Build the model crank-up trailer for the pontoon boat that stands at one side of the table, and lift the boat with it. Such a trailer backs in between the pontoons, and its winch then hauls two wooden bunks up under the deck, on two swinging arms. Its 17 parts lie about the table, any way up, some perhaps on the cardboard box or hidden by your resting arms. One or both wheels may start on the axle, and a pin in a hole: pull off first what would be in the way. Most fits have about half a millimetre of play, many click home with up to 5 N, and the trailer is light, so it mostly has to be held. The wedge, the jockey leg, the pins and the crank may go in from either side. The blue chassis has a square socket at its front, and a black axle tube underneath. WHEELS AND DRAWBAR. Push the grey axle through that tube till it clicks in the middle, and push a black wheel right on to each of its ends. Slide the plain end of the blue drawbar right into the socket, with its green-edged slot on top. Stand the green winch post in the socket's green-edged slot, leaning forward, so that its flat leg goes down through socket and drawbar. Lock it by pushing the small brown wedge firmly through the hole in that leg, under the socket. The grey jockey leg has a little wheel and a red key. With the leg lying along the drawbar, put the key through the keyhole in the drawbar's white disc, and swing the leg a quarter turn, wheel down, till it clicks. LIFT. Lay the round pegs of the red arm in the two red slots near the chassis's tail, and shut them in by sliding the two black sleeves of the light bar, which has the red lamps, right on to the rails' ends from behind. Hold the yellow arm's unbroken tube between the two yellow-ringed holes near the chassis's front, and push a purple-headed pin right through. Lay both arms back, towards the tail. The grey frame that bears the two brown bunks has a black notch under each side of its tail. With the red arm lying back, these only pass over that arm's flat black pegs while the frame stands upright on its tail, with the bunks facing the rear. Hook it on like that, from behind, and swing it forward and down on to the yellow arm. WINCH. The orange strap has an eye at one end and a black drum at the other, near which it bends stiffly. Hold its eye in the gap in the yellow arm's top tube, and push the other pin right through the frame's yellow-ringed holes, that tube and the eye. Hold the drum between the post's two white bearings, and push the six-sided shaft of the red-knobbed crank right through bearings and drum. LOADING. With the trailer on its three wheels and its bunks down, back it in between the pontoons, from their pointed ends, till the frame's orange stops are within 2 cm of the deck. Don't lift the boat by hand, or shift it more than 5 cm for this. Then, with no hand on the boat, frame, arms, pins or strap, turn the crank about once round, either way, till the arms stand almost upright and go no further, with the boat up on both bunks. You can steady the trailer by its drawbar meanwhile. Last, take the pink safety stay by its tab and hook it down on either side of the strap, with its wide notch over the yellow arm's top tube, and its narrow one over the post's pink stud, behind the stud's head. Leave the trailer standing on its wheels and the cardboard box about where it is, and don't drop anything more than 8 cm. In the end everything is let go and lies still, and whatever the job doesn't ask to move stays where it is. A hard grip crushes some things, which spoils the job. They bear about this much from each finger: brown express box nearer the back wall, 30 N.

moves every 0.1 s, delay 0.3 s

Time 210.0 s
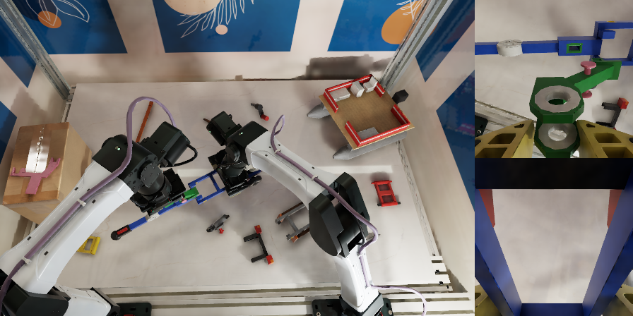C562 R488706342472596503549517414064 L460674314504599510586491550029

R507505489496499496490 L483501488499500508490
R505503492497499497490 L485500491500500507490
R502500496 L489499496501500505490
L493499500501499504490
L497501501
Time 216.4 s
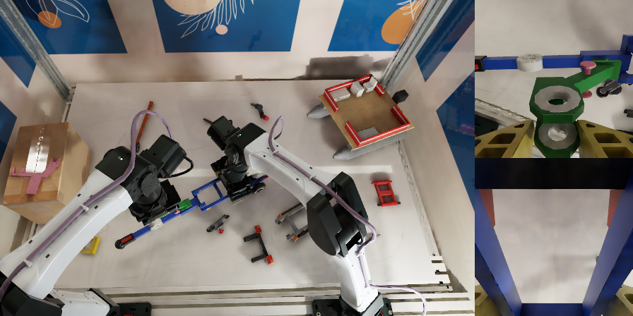C562 R491708338477597495550508414064 L455682311500600506587497550029

R497495500 L500511500
R497495500 L500511500
R497495500 L500510500
R497496500 L499508500
R497496500 L499505500
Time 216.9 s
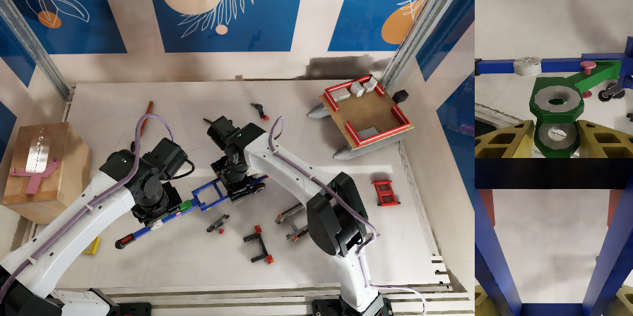C562 R491708337477597495550508414064 L455685311500600506587497550029

R497496500 L499505499
R497496500 L499505499
R497496500 L499504499
R498496500 L499504499
R498496500 L499504499
R498496500 L499504499
R498496500 L499504499
R498496500 L499504499
R498496500 L500504499
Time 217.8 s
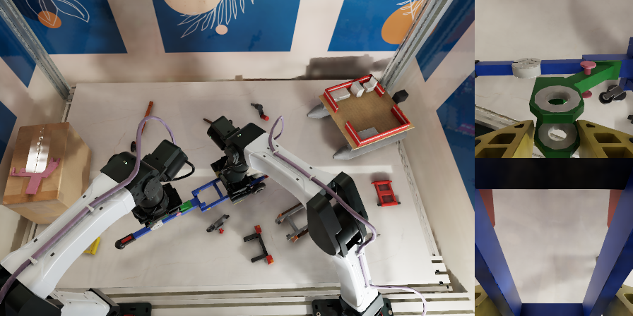C562 R491708338477597495550508414064 L455687311500600507587497550029

R497496500 L499503499
R497496499 L499503499
R497496499 L499503499
R497496499 L499503499
R497496499 L499502499
R497497499 L499502499
R497497499
R498497499
R498497499
R498498499
R498497499
R498498499
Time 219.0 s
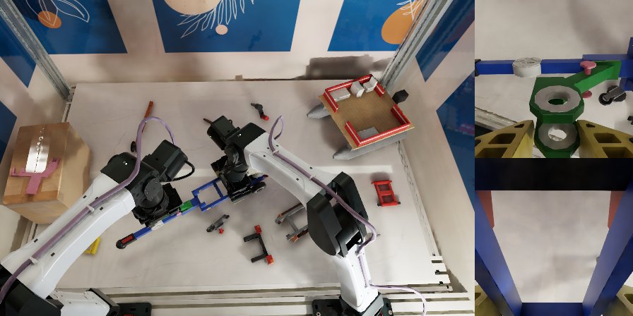C562 R491708338477597496550508414064 L455687312500600507587497550029

R498498499
R498498499
R498498499
R498498500
R498498500
R498498500
R499498500
R500500500 L500501499499500501514
R501501500500500499490 L500501499499500501511
L500493499499500501509
R509508504503501494490 L502482500
R515517503502501490490 L504474502504500497500
R515519504502501490490 L504475502504500497500
R516519505503502489490 L504476501504500497500
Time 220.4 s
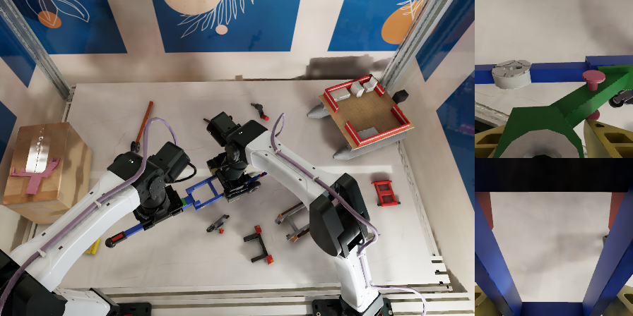C562 R487704337468595493550511414064 L454689310496600502587502550040

R516519505503502489490 L504477501504500497500
R516518505503502489490 L504476501504500498500
R515518504503501490490 L503476501503500498500
R513515504503501491490 L503477500503500498500
R509511504502501493490 L502479499503500498500
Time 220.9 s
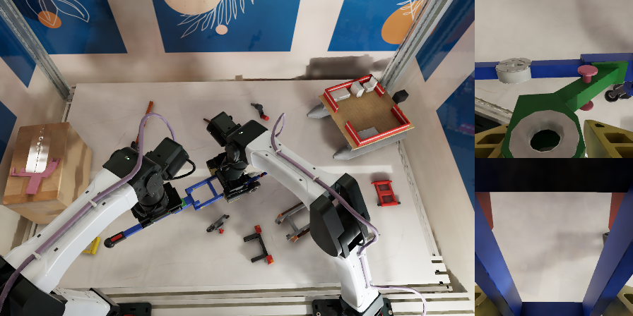C562 R487704337469595493550510414064 L455685311497600503587501550040

R506507504502501496490 L502482498503500498500
R503505503 L502484499503500498500
R502505501 L502485499503500498500
R501504500 L503485500503500498500
R500504500 L503485500503500498500
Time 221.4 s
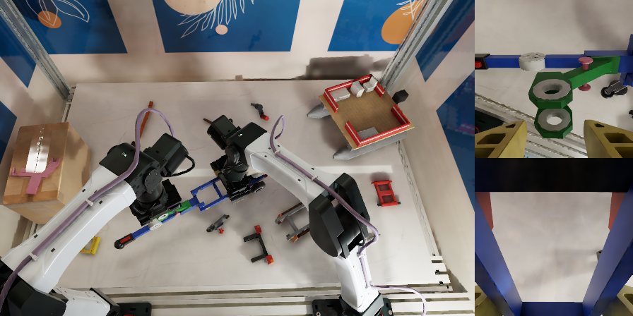C562 R491707337475597496550509414064 L455682311497600503587501550040

R500503500 L503486500503500498500
R500503500 L502489500503500498500
R500502500 L501493498
R500502500 L501494498
R500502500 L501495499
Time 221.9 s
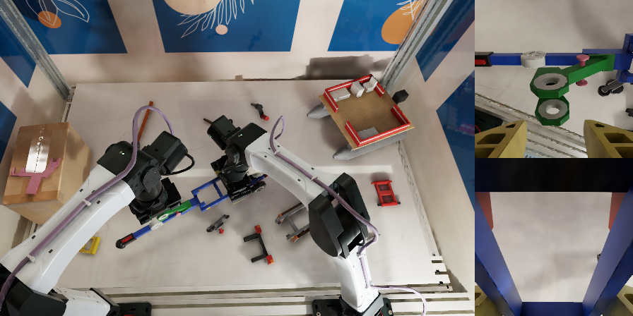C562 R491707338476597497550510414064 L455680311498600504587500550040

L500495500
L500497500
L500498500
hold
hold
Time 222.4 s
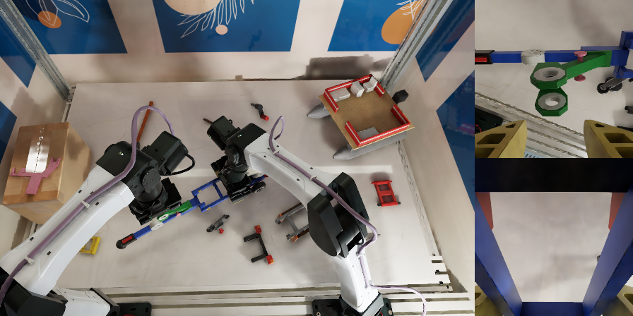C562 R491708338476597496550509414064 L455679311498600505587499549040

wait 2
R502499490498500497490
R504499481497500494490
R508498468495500490490
R514497455493499486490
R516495459493500486490
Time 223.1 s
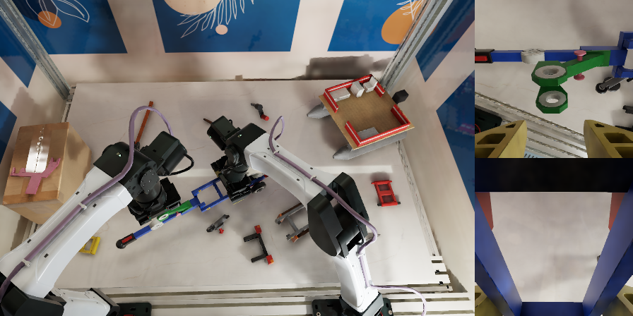C562 R491708338476597496549509413064 L455679311499600505587498550040

R526485462493500488490
R534476466494500491490
R537473467494500492490
R543466474495499498490
R547464484495499505490
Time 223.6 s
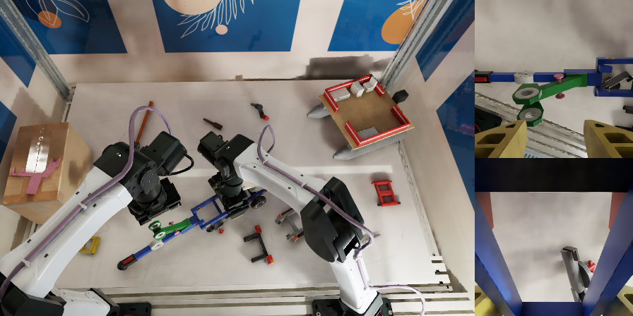C562 R492711326487598488551496414064 L455679311499600505587498550040

R546466488495499507490
R547468496498498511490
R543471498501496513490
R536475496502494513490
R534478500507495511490
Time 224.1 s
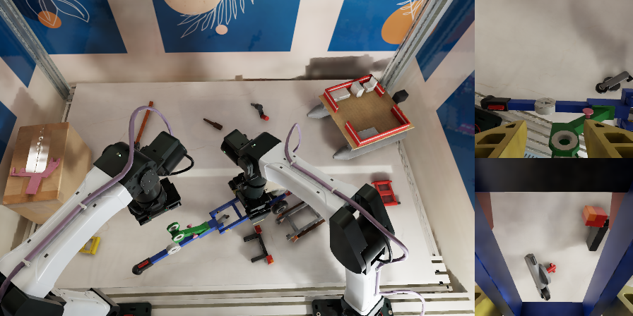C562 R506703322486598484548493412064 L455679311499600505587498550040

R534482502511495508490
R525486500509495506490
R522487501509496503490
R520490502510497500490
R516492500508497499490 L502496506502500501500
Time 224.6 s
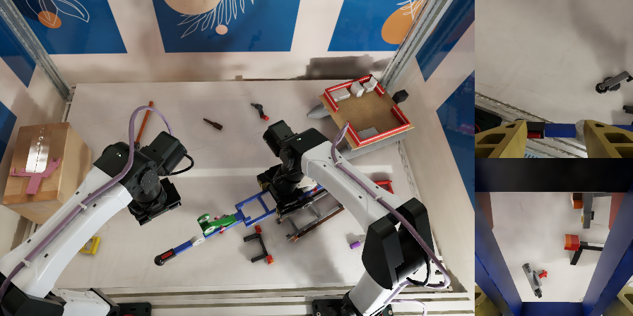C562 R522698324477596488547501412064 L455679311499600505587498550040

R512491499506497499490 L504492511504501502500
R508491501505497500490 L509498524508501503500
R506491500505498500490 L511508535511502505500
R506492499504498500490 L511517539510501507500
R506492498504498500490 L514521545512501507500
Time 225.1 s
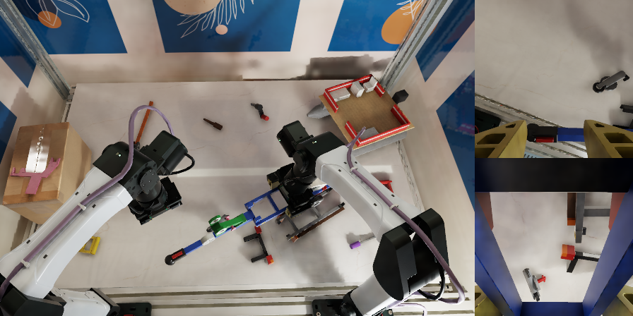C562 R527697324476597493548506412064 L456677311500600508587497549040

R505492498503498499490 L515522548514502507500
R504495499 L516522551516502507500
R502499499 L511517540513502506500
R501500498 L511519540513502507500
R501500498 L511521542513503508500
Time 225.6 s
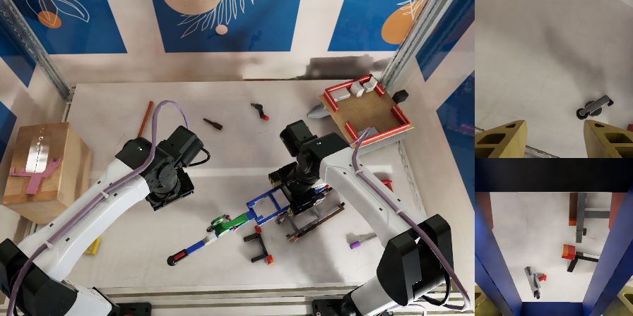C562 R528695325475597496549509413064 L461682323494598519588496547040

R501500498 L513526547514503509500
R501500498 L509523538511503508500
R500500498 L510521539512503507500
L511520542513503508500
L514525547515503509500
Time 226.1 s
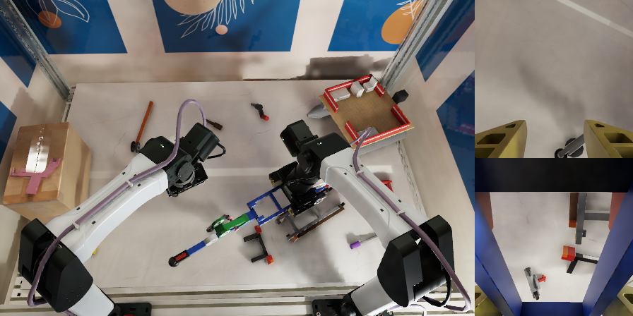C562 R529695325476597497550510414064 L466688336489594533589495544040

L511521538512503508500
L512518540513503507500
L512516544515503507500
L514521549516503508500
L512517540513503507500
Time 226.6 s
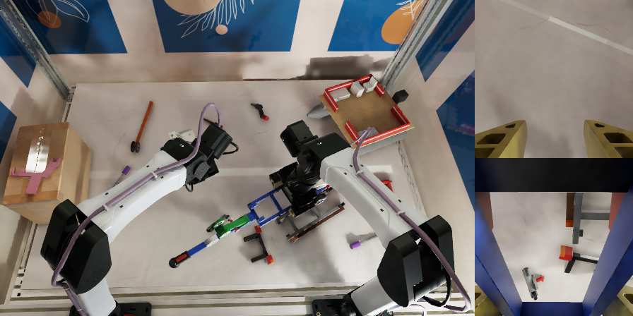C562 R529695324477597496550508414064 L470695347485588544591495541040

L514514542514503506500
L516510546517503506500
L518514553518503507500
L514512542515502506500
L513512543515502506500
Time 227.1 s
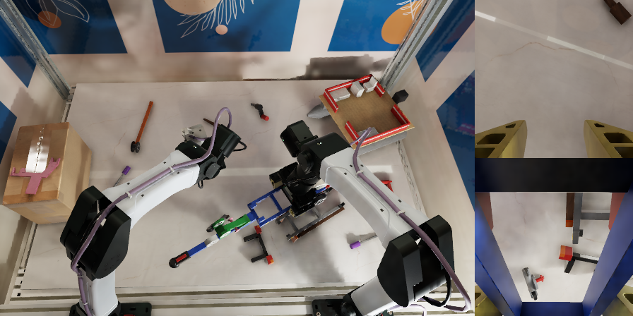C562 R529695324477597496550508414064 L474702359481581555593496537040

L514509546517502506500
L516513553519502507500
L512512542515501506500
L508511539514500506500
L507506538514500505500
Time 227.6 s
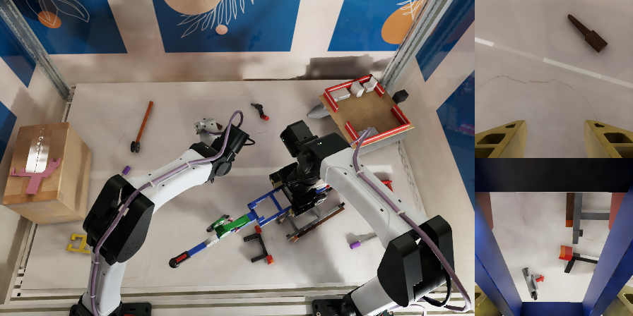C562 R529695324477597496550508414064 L479708372479572566594497533040

L508505540515500504500
L505508536513499505500
L502508530511499505500
L501506526510499504500
L500504523509498503500
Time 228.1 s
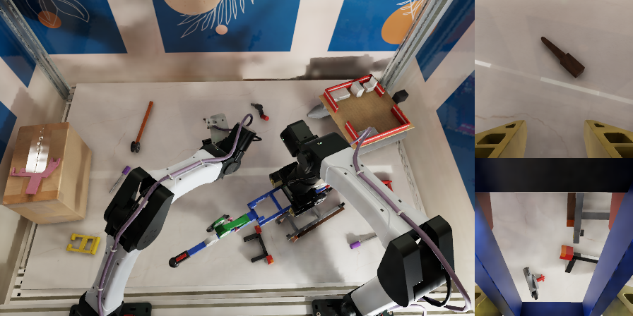C562 R529695324476597496550509414064 L484713382478562575595497530040

L500504522508498503500
L500505522508498503500
L499507520507498503500
L498508519507498503500
L497508518506498503500
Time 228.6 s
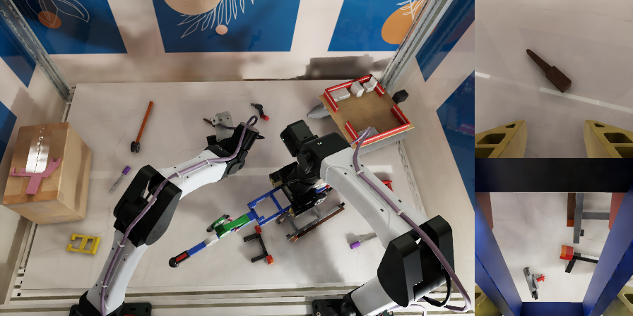C562 R529695324476597496550509414064 L487715387478557579596498528040

L496506516506498502500
L495504514505498502500
L495504513505497502500
L494505512504497502500
L494505512504497502500
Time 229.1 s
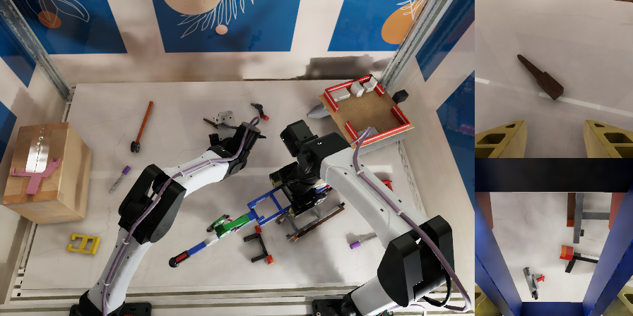C562 R529695324476597496550509414064 L488716390478554581596499527040

L493506509503498501500
L493503506
L496499504
L498499501
hold
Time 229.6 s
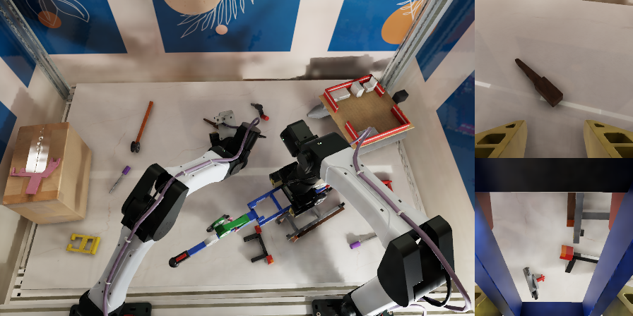C562 R529695324476597496550509414064 L487717392476551582596499528040

L501502499
L501502498
L501502498
L501502498
L500503498
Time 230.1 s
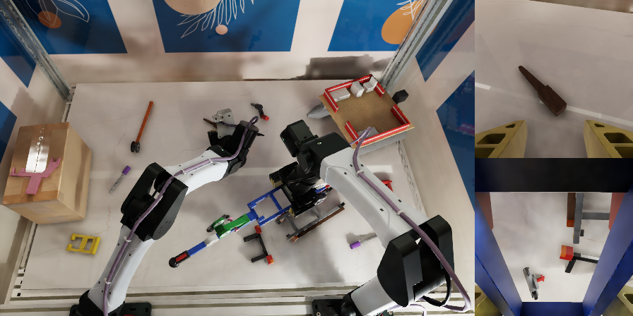C562 R529695324476597496550509414064 L486717393475550583596498529040

L500503498
L500502498
L500502498
L499506505
L497510511
L496512515
L495510519
L497503519
L500498517502502497500
L503496513502502497500
L504497513502502497500
L504499514501502497500
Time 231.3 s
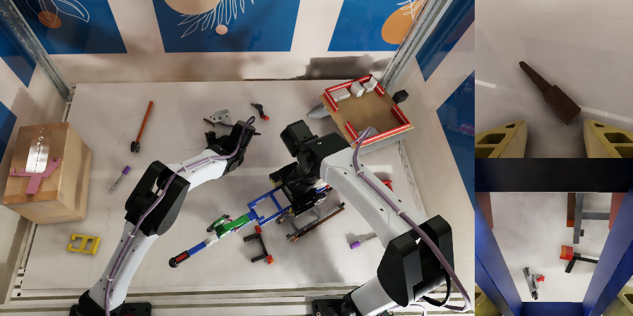C562 R529695324476597496550509414064 L483723397473551582595502531040

L503500515501502497500
L501501514501502498500
L501501510
L502501507
L503501506500502498500
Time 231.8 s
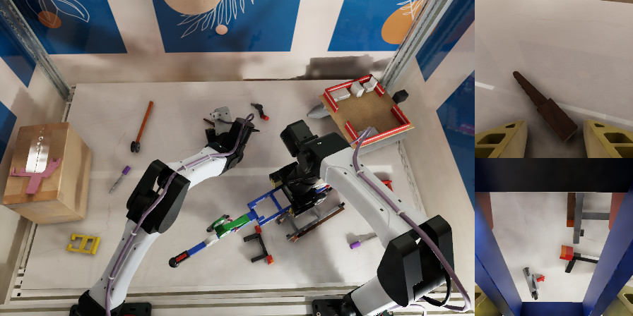C562 R529695324476597496550509414064 L483723400473550582595500530040

L503501505500502498500
L503501505500502498500
L503501504
L502501503
L501501502
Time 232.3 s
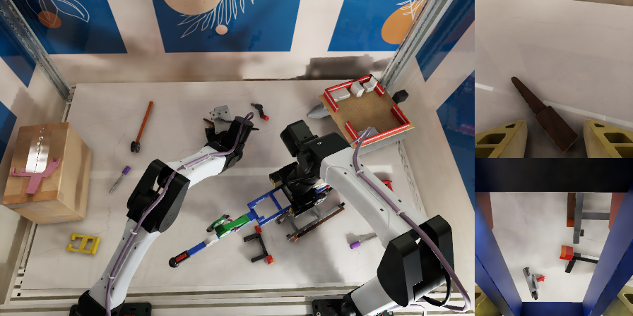C562 R529695324476597496550509414064 L483723401474549583595500530040

hold
hold
hold
hold
L500501499499500500460
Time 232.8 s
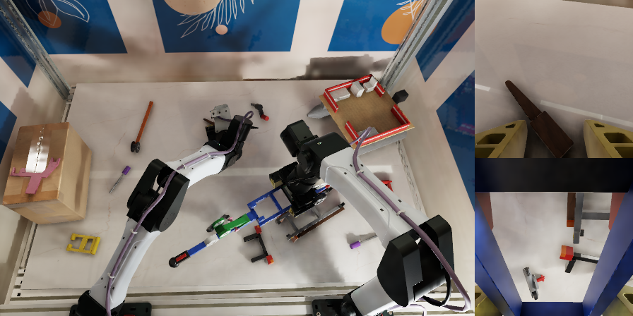C562 R529695324477597496550509414064 L484723402476550583596499529040

L500501499499500500460
L500501499499500500474
L500501499499500500474
L500501499499500500474
L500493499
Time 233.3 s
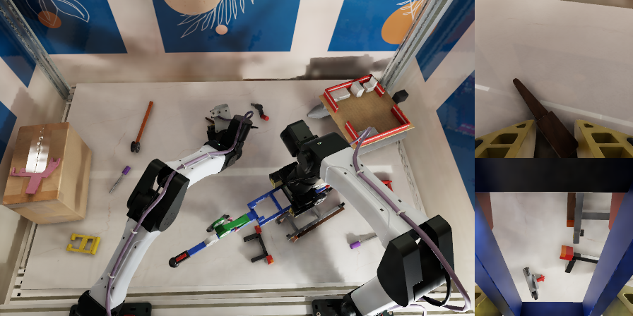C562 R529695324476597496550509414064 L484723402476550583596499528027

L500486498
L499479498
L499473498
L499473499
L499474499
L499474499
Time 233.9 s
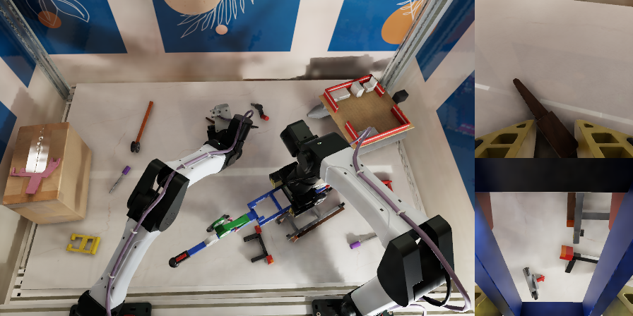C562 R529695324477597496550509414064 L484723402476551583596499528027

L499474500503499499490
L499474500503499499490
L499473500503499499490
L499474500503499499490
L499476500503499498490
L500481501503499498490
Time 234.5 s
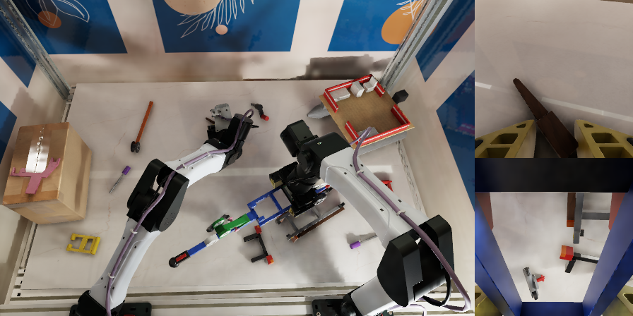C562 R529695324477597496550509414064 L484723402476552582596501528027

L499492500
L499503499
L498508498
L498508498
L498508499
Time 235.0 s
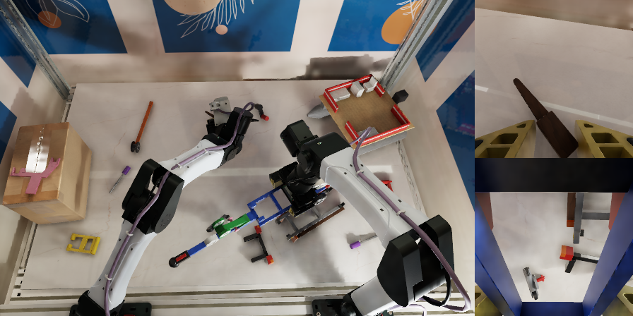C562 R529695324477597496550509414064 L484714403477550584596498528027

L498508499
L498506499
L499506499
L499506499
L499505500
L499505500
L500512500
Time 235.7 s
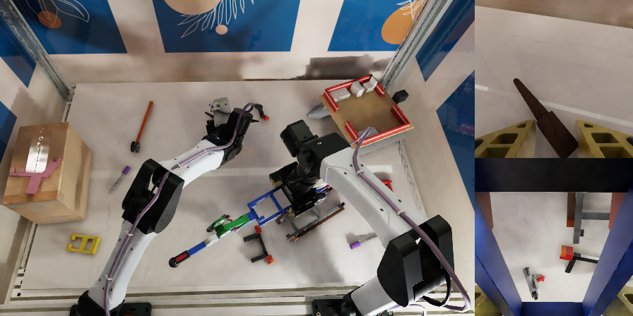C562 R529695324477597496550509414064 L484715402477550583596498528027

L500520500
L501526500
L501531501
L502527501
L502518502
L503509503
L503505504503500498490
L503505504502500499514
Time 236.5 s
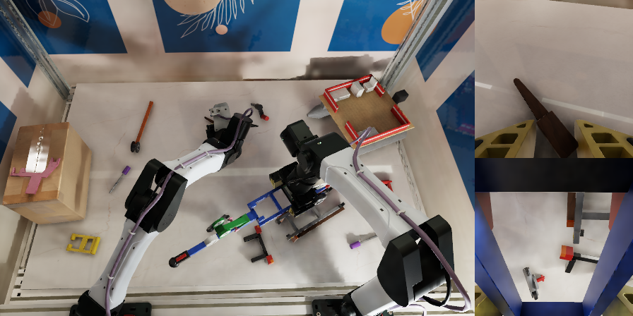C562 R529695324477597496550509414064 L483721401475552582596500529027

L503506503502500499513
L502506502501500499511
L502504502
L502501501
L502501501
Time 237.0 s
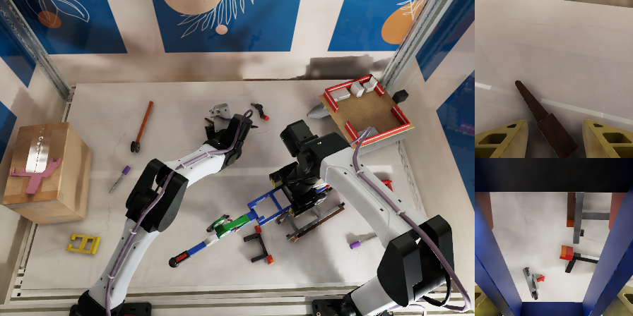C562 R529695324477597496550509414064 L483722402475551583596499529038

L506497493
L509493487
L507493487
L507491483
L508489480
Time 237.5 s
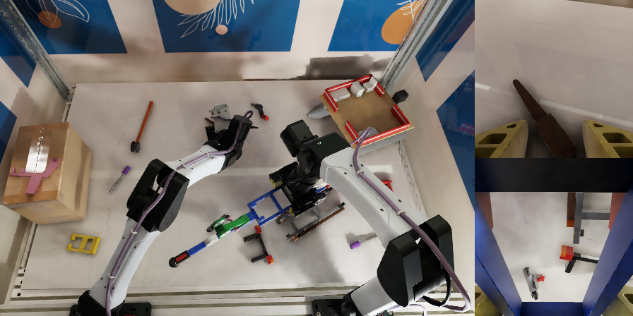C562 R529695324477597496550509414064 L484723402475550583596498530038

L509487478498503501500
L508486480497503501500
L508485482498503500500
L508483484498503500500
L508482484498503500500
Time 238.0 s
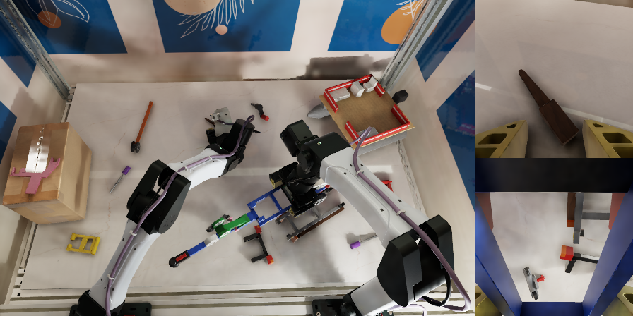C562 R529695324477597496550509414064 L484723399474549583595498531038

L508480484498502500500
L508479485
L507480487
L505480489
L504480490
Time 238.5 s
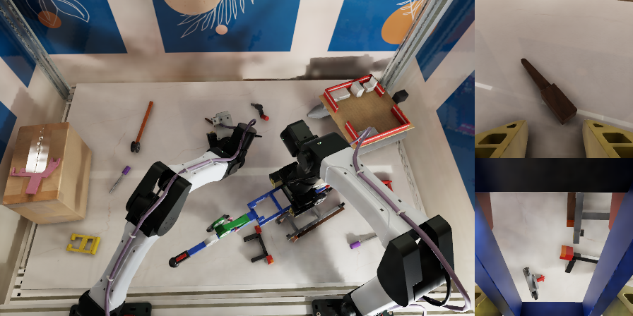C562 R529695324477597496550509414064 L485723396474549583595499531038

L503479490
L503480490
L504480493
L504481498
L502488500
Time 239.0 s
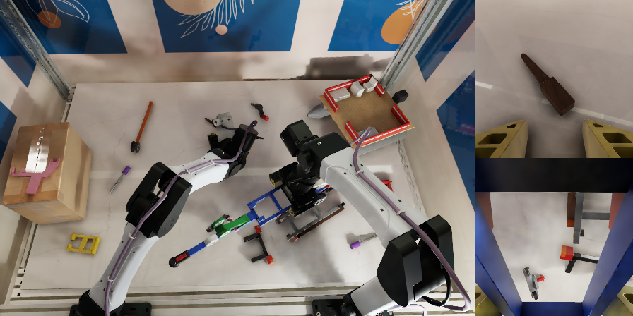C562 R529695324477597496550509414064 L486722394474550583595500530038

L501496501
hold
L500502501
L501502501
L501502501
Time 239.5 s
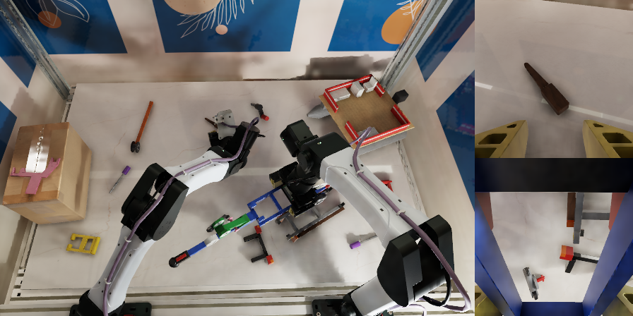C562 R529695324477597496550509414064 L487717393475550583596500529038

L501501501
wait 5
L500501501501500499508
L499501501501500499508
hold
hold
hold
hold
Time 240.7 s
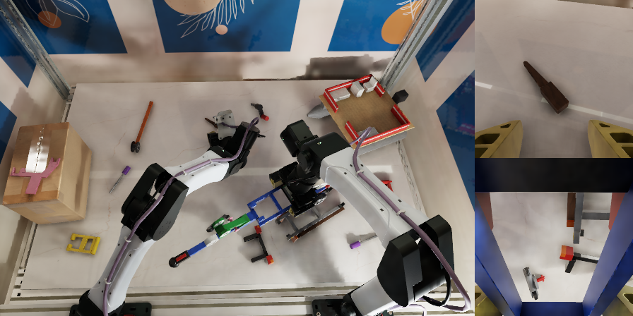C562 R529695324477597496550509414064 L487717392475551583596500529046

hold
hold
hold
hold
L496503507500502500500
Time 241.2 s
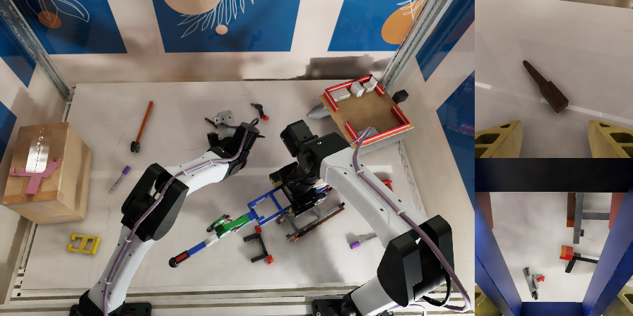C562 R529695324477597496550509414064 L487718392476550583596499529046

L493507513500504500500
L494507513500504501500
L492510515500504502500
L493514515499504502500
L495517514498505502500
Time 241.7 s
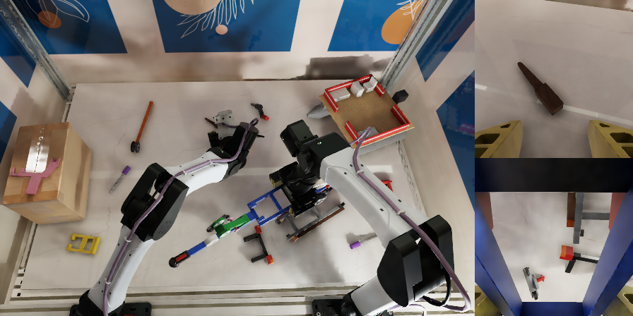C562 R529695324477597496550509414064 L487717394478550584596497527046

L495520512498505503500
L496521510498504503500
L497523509498503503500
L497523509497502503500
L497523511497501503500
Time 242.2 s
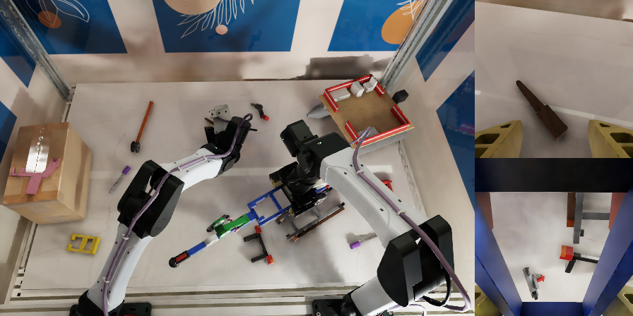C562 R529695324477597496550509414064 L485716398482548586597495523046

L496520512498500503500
L496516510
L496514507498500503500
L497513506498501502500
L497513506498501502500
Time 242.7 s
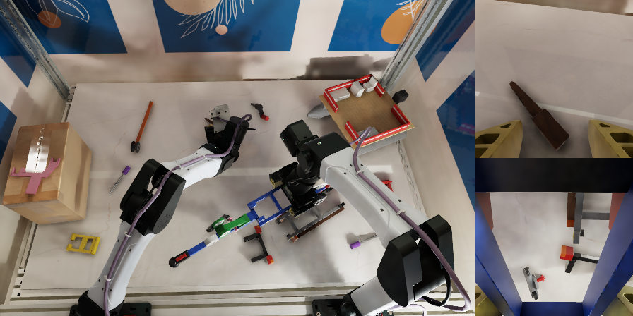C562 R529695324477597496550509414064 L485720400483549586598496522046

L497514505498500502500
L497514505498500503500
L497512504498500502500
L498509501
L499504500
